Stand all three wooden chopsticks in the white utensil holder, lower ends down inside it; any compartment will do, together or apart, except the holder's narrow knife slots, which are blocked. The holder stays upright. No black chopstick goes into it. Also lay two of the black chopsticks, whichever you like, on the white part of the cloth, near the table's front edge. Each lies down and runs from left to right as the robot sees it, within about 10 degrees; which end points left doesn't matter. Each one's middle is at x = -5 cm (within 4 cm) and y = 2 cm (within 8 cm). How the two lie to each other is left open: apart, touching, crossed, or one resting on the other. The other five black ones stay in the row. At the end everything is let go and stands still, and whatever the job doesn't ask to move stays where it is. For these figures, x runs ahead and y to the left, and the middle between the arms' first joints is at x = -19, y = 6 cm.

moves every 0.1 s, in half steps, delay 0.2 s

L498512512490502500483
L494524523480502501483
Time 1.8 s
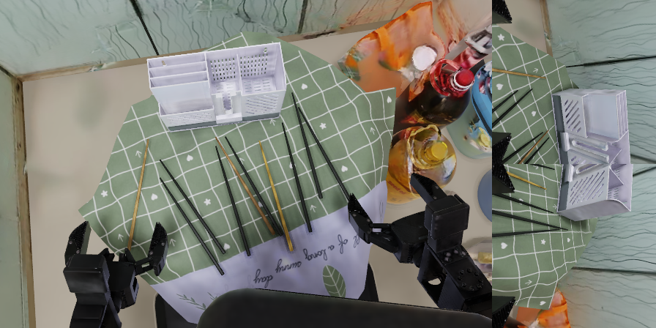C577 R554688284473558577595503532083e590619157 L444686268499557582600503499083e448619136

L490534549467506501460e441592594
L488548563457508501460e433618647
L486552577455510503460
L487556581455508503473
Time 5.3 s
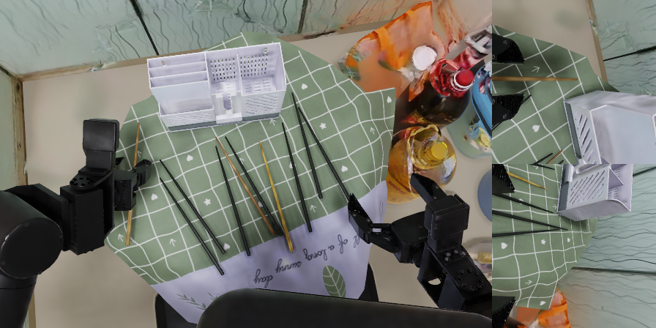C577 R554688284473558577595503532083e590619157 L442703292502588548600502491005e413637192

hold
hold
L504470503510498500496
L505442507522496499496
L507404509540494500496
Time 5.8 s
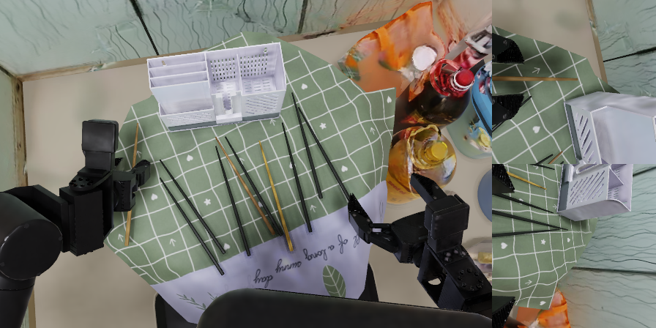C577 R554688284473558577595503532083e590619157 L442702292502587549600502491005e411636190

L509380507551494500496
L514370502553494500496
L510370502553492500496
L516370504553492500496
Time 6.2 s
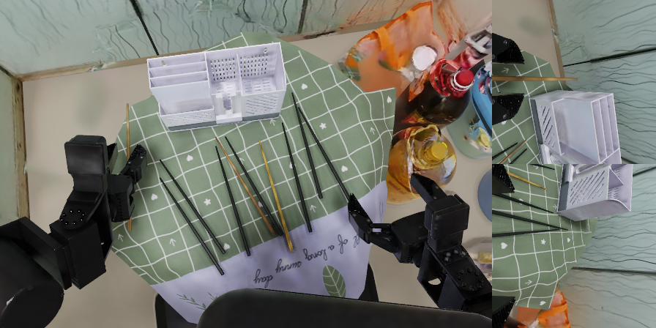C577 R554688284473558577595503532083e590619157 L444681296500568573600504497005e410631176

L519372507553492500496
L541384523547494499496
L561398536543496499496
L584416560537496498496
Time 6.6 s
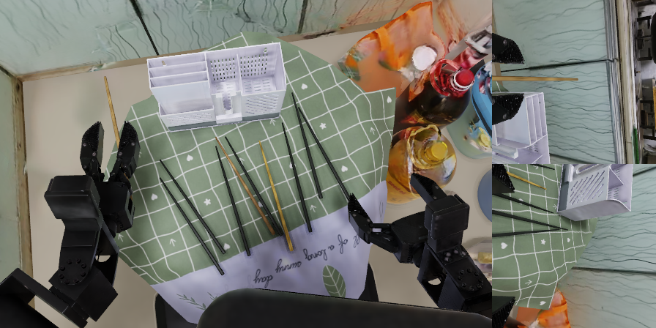C577 R554688284473558577595503532083e590619157 L447654299494536593600505504005e413627164

L598434572529498498496e572586582
L609446580523500497496
L607450579523498497496
L609458582522498499496
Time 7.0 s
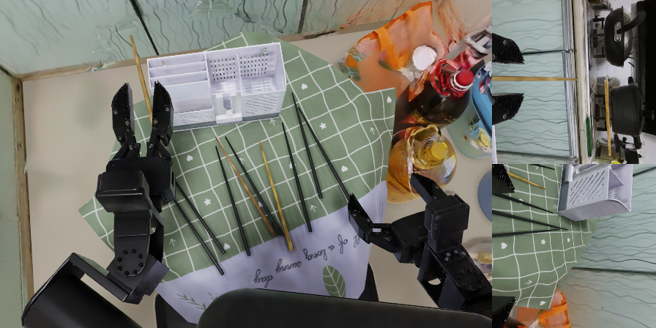C577 R554688284473558577595503532083e590619157 L463639310492514599600503508005e424639174

L613464582522500499496
L609482580522500499496
L602500575520498499496
L578512557516498500496
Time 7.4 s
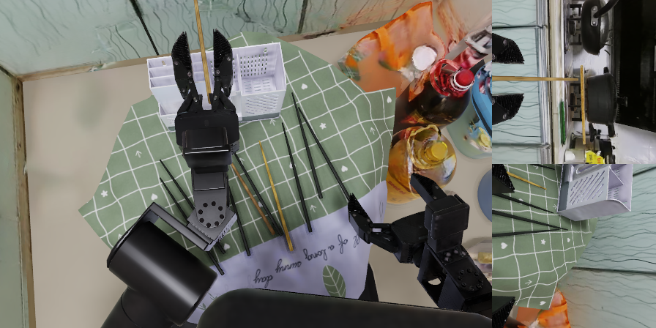C577 R554688284473558577595503532083e590619157 L483632326490498599599501510005e440649193

L556512541512500500496e518496566
L525508520e496496542
L511498510
hold
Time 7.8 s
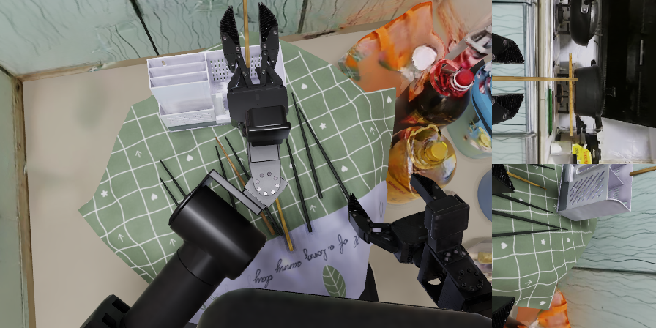C577 R554688284473558577595503532083e590619157 L497634336489488599599499511005e449651206

hold
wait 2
L501528496
L501554492
L502588486
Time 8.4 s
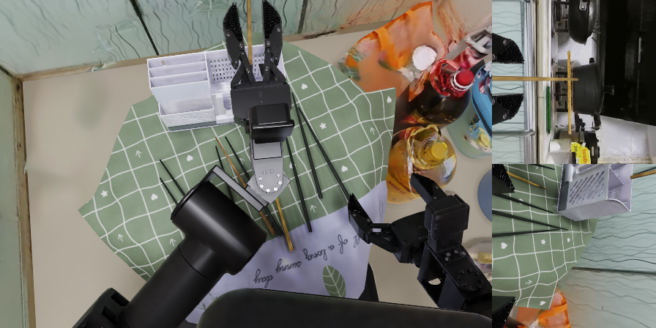C577 R554688284473558577595503532083e590619157 L498634336489487599599499511005e449651207

L502604484e489498504
L502612484e492498511
L504604486
L504580490
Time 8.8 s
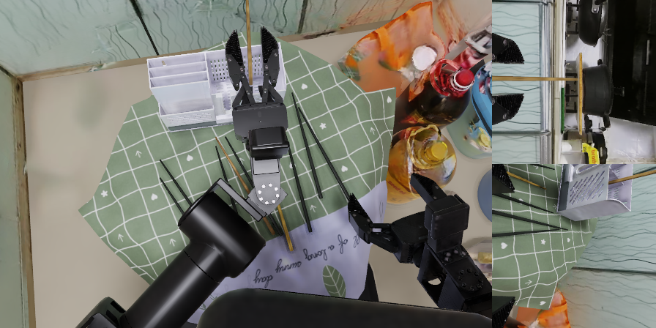C577 R554688284473558577595503532083e590619157 L498653334489488599599499511005e449651207

L503560492
L503538494
L503530494e495496521
L502516498500500502516e488494524
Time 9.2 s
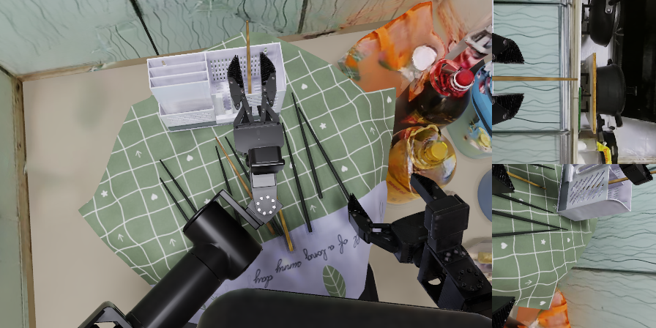C577 R554688284473558577595503532083e590619157 L498666332489488599599499511005e450651208

L504504503502502502516
L502500500500500500513
L502502498500500500506
hold
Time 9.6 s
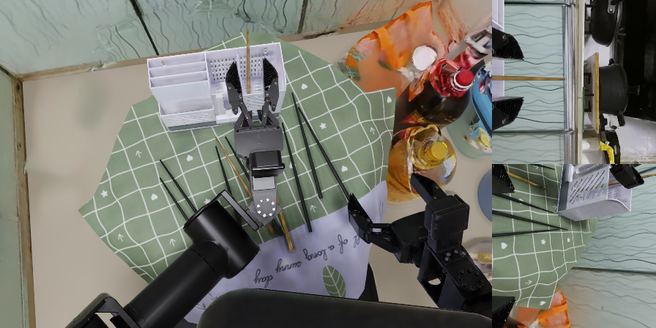C577 R554688284473558577595503532083e590619157 L498669332489488599599500511017e449650211

hold
hold
hold
hold
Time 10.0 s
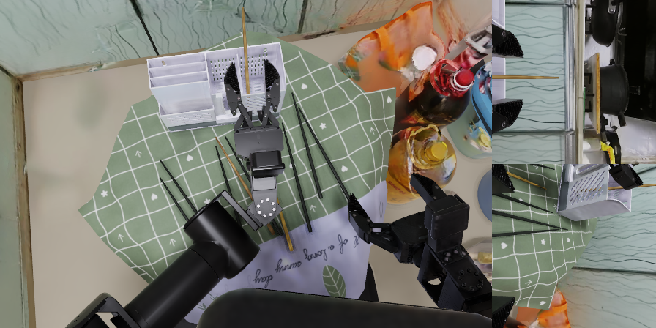C577 R554688284473558577595503532083e591619158 L498669332489488599599500511019e449650210

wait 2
L496498475494500499500
L492496450490502500500
Re539494512 L473502413480504501500
Re552492518 L456508392470504499500
R472514500488498496482 L436518389462504498500
R445528502477500492482 L423526399458506499500
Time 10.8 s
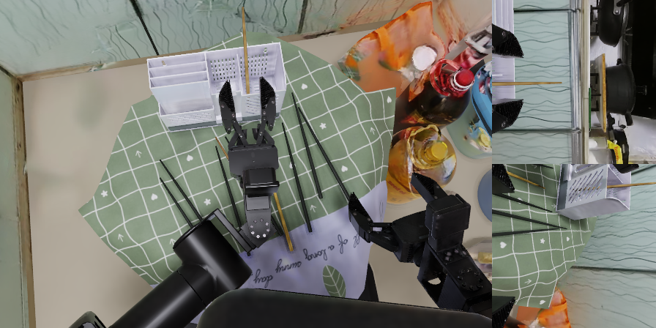C577 R554687284473557577595503531083e593620160 L495668320490498600600501510019e439649201

R402534517467500491460e465610594 L407530409460506500500
R379544522459502488460e416640635 L404530412462506500500
R364548527459498488460 L406530415465504501500
R364554529459498488473 L406528415469504501500e410406452
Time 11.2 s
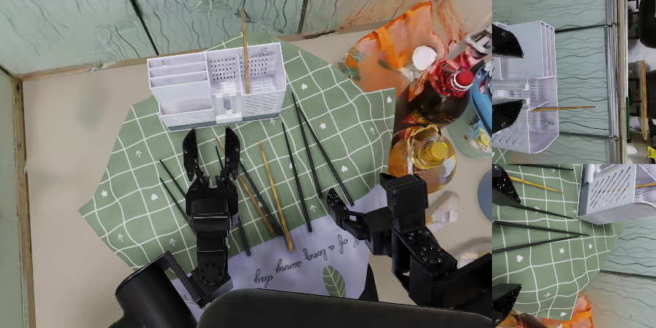C577 R543697283480574564596502528056e590632172 L479674300495526596600502505019e417639185

R377562523459500488484 L406532415474504500500e418396457
R397570524460500484493e459536688 L404532412476504500500
R420568518462502484500e471518659 L410532417480504501500
R433558516468500485500e473506635 L417530422482504501500
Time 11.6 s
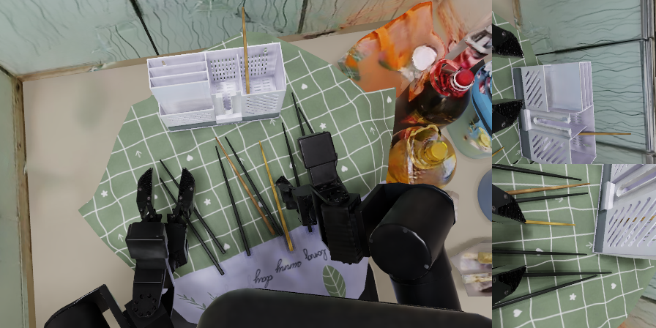C577 R519707287486590542596502528023e571649200 L461681283498545589600503501019e399620178

R470534512483500489500 L437524440486502502500
R493514503495498495500 L454518454488502502500
Re517500511 L479510479494500501500
Re517500511 L491504493
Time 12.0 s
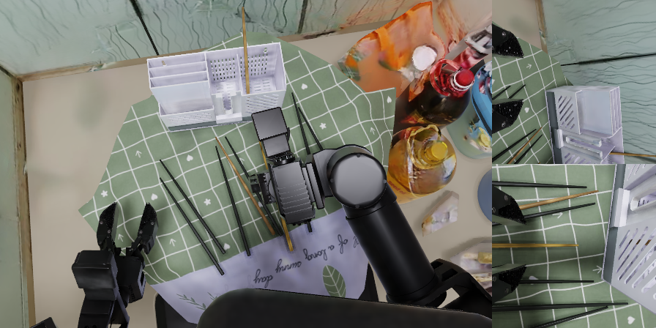C577 R509715289493596527596500527021e567651221 L446685269499555583600503499019e388601179

hold
hold
hold
hold
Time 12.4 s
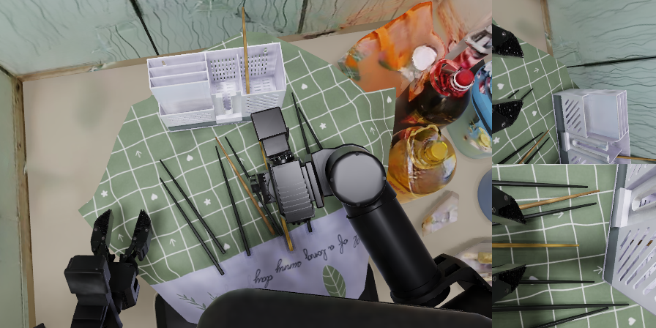C577 R509715289493596526596500528021e569651223 L445686267499557582600503499019e387598180

R499518506
R498534512
R502536510e532496527
R501530506e536494528
R502522502
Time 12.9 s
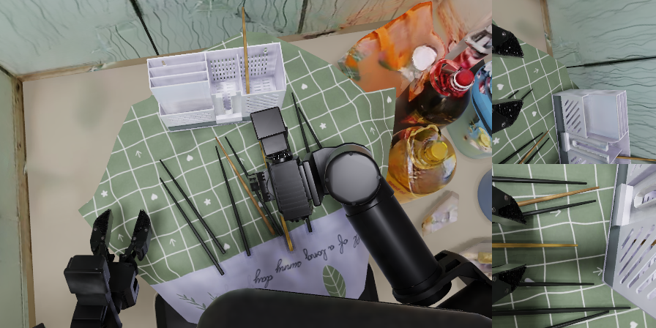C577 R509719290492596526596500527021e570651224 L444686267499557582600503499019e387598180

R496516499
R498508500502500500479
R502504500502500500479e515498508
R500500498500500500485e513498508
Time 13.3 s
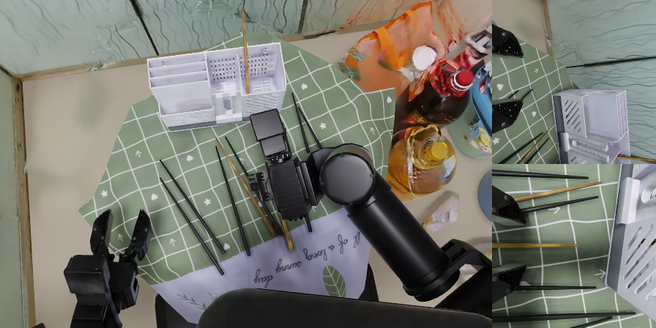C577 R509723291493596526596500527018e574650228 L444686267499557582600503499019e387598180

R504502501
hold
hold
R500484500502500500496
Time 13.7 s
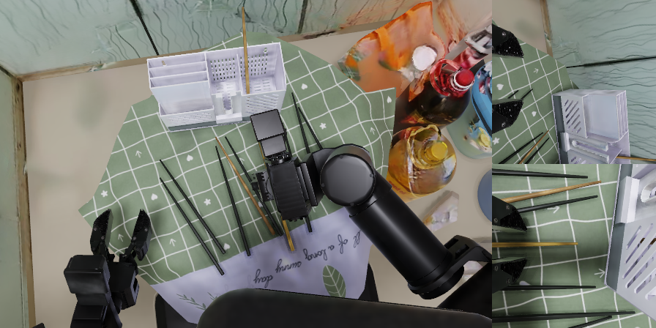C577 R509723291492596527596500527005e576650229 L444686267499557582600503499019e387598180

R500464500506500503496
R497430504517500507496
R501408508525500508496e548496477
R497412508527500510496e552494480
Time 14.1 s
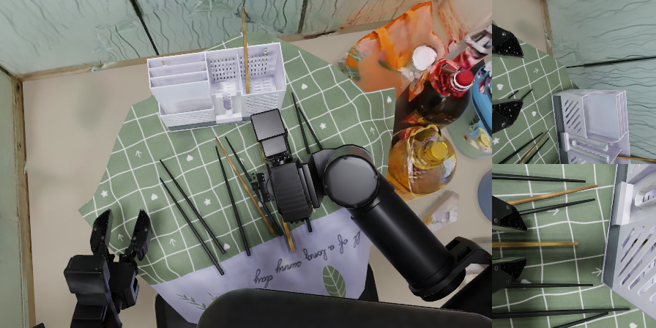C577 R509719291492595530596500527005e577650228 L444686267499557582600503499019e387598180

R495424505527498510496
R492458497515498506496
R495484495
hold
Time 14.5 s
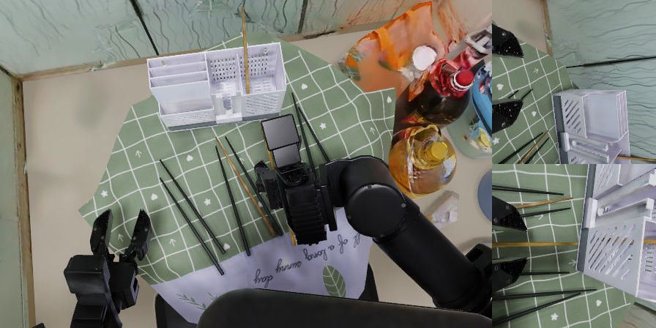C577 R509704293487588546596500527005e585649223 L444686267499557582600503499019e387598180

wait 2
R497472508510500504496
R496446516521500507496
R494410523535500511496
R492384527544498515496
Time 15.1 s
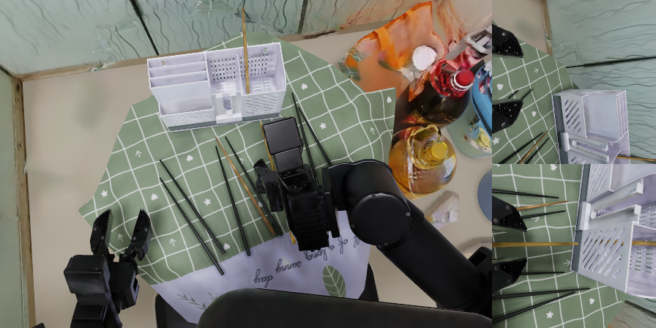C577 R509698295485584553596500527005e588648222 L444686267499557582600503499019e387598180

R487370528548498518496
R488370526548498518496
R488372526548498518496
R490374527546498515496e530488488
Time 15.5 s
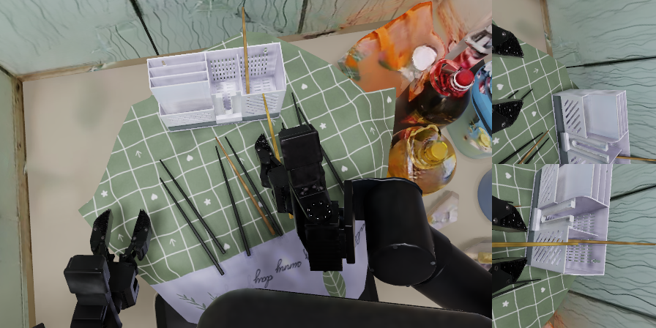C577 R508673302478559577596501527005e596646219 L444686267499557582600503499019e387598180

R488380537546498515496e521490497
R489384547548498518496
R487398569548498516496
R487414585547498513496
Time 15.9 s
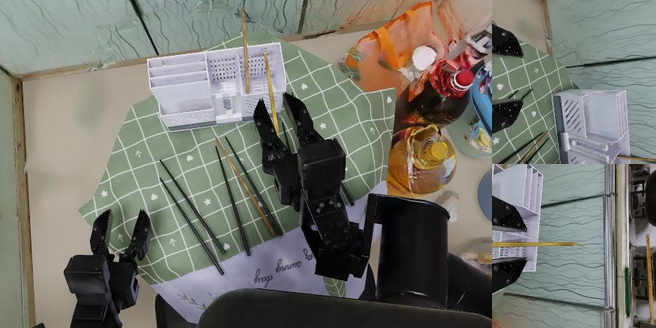C577 R507651309473531591596502528005e601644219 L444686267499557582600503499019e387598180

R486444601541500510496
R487468607535500509496e458514536
R490490588523502506496e458514526
R500498567516504504496
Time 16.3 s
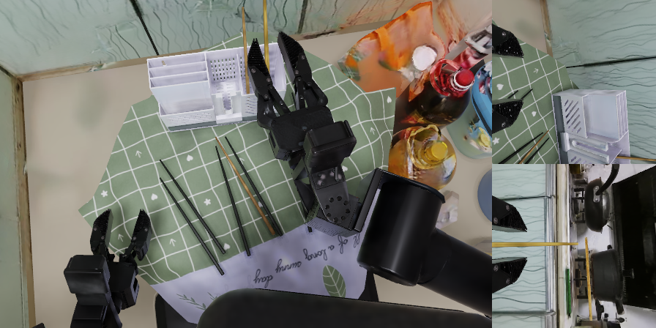C577 R503634326469498595595503531005e600644226 L444686268499557582600503499019e387598180

R501500535508502501496
R504500515
R501500504
R501498504
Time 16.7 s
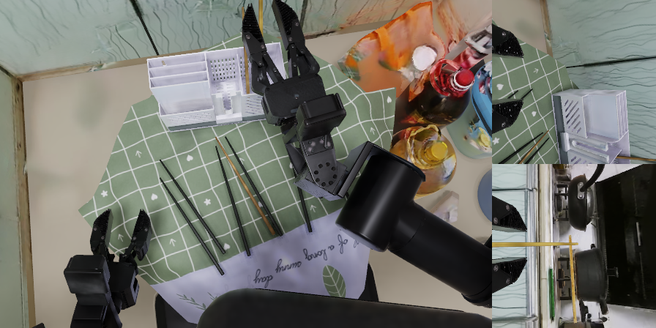C577 R502633336470488595595503530005e594646230 L444686268499557582600503499019e387598180

R502500502
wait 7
R502526498
R503552494
R500590488
R499608484
R499618484
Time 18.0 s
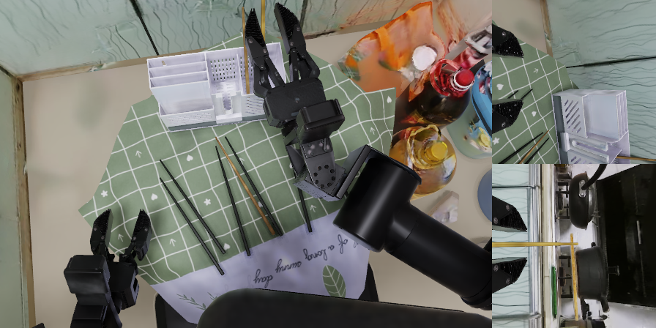C577 R503641336471486595596503529005e593646228 L444686268499557582600503499019e387598180

R500614484e467514477
R500590486e470510483
R504570490
R501546494
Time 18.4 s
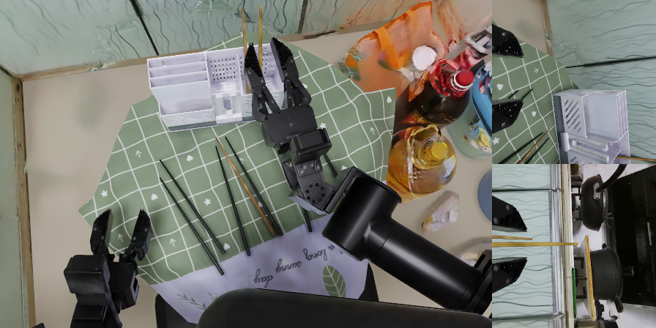C577 R503659334471487595595503530005e589648225 L444686268499557582600503499019e387598180

R497536493
R496518497500498500517
R496508497500498500517
R496500499500498502514
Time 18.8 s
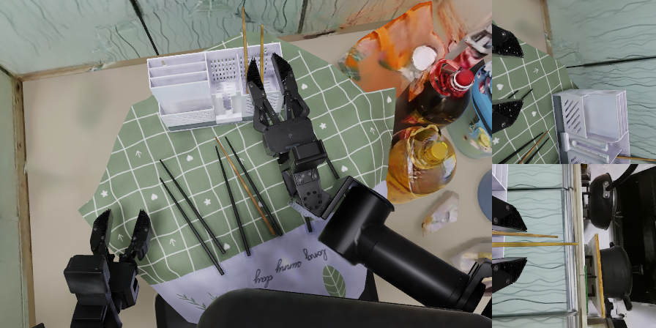C577 R504669333471488595596502530006e585649224 L444686268499557582600503499019e387598180

R496502497500500502506
hold
Re505498509
Re507498509
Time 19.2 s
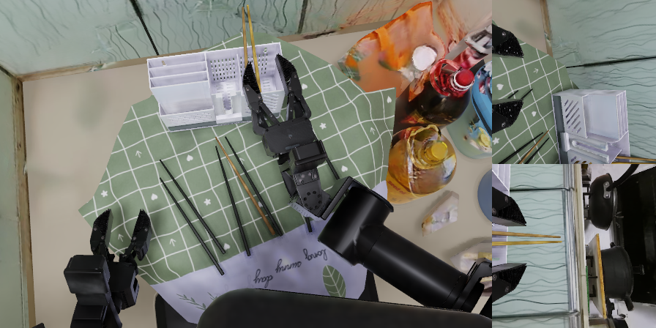C577 R503669333471487595596503529019e585649224 L444686268499557582600503499019e387598180

hold
hold
hold
hold
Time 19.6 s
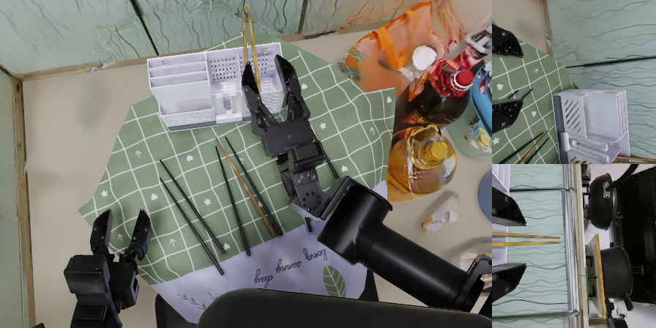C577 R503669332471487595595503530019e586649224 L444686268499557582600503499019e387598180

hold
R504500474492500497500
R508500451487498494500
R502514411471498491500
R497530390457498487500
R481546390452496486500
R472556407450498486500
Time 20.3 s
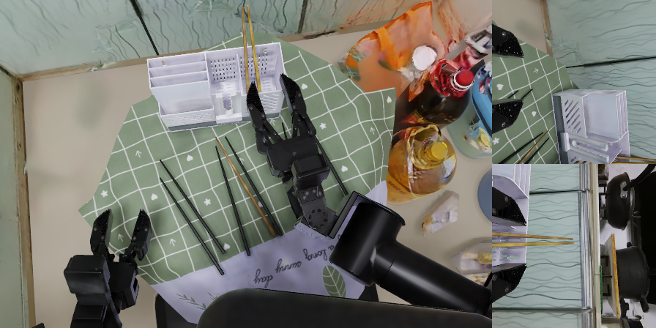C577 R505673321471504596596501529019e593647218 L444686268499557582600503499019e387598180

R468564418450498486500e476508462
R466564420450498486500e459512465
R473568425450500484500
R473566429452500484500
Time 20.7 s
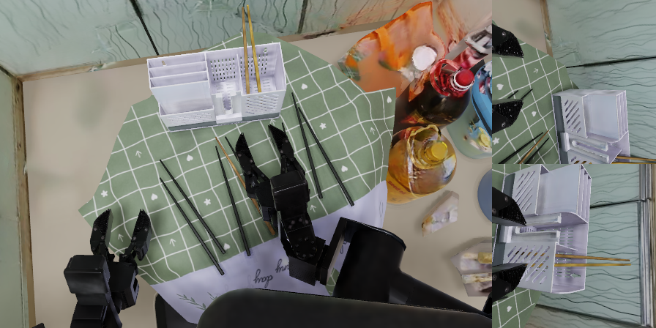C577 R499689300473547584595501530019e593647210 L444686268499557582600503499019e387598180

R473566429452500484500
R474568431450500484500
R478570436452500484500
R481566442456500483500e432508524
